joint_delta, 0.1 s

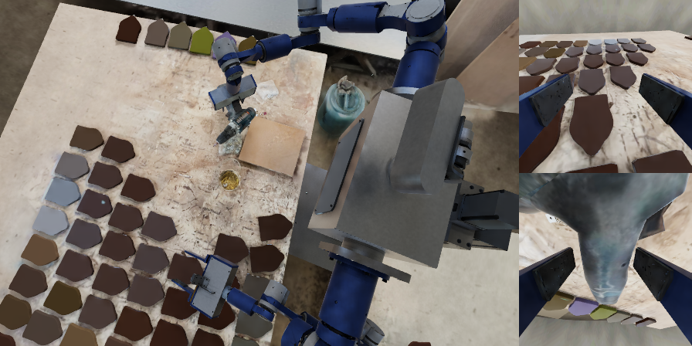R joints -35 79 35 -78 36 104 -90, 478 -208 68, 19 -13 -97, 67 74 3, 73. L joints -44 -89 108 -144 32 33 -21, 390 393 117, 92 -1 -38, -1 -100 0, 86. Camera 210 184 1001, 7 -19 -98, -93 -37 0

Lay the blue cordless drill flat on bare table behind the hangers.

R531523512625478425391459
